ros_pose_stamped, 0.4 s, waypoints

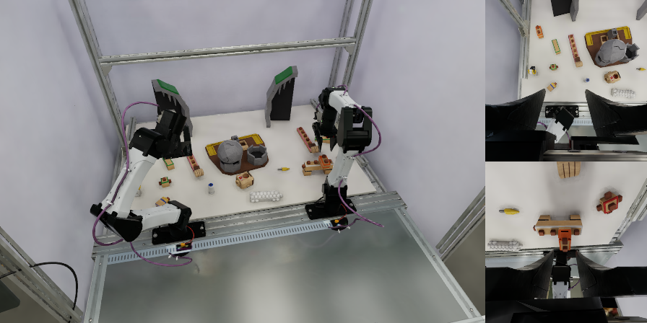R 222 -344 142, 1 0 -100, -7 -100 0, 45. L 142 283 291, 80 0 -60, 0 -100 0, 84. Camera -687 178 999, 72 -13 -69, -18 -98 0
right_pose: {position: {x: 0.2218, y: -0.3444, z: 0.1416}, orientation: {x: 0.999, y: -0.035, z: 0.007, w: 0.002}}
right_gripper: {position: 0.0451}
left_pose: {position: {x: 0.1417, y: 0.2826, z: 0.2911}, orientation: {x: -0.894, y: -0.002, z: -0.449, w: 0.002}}
left_gripper: {position: 0.0842}

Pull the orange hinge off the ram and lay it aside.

right_pose: {position: {x: 0.2170, y: -0.3432, z: 0.0922}, orientation: {x: 0.999, y: -0.034, z: 0.003, w: -0.002}}
left_pose: {position: {x: 0.1417, y: 0.2825, z: 0.2913}, orientation: {x: -0.894, y: -0.001, z: -0.449, w: 0.001}}
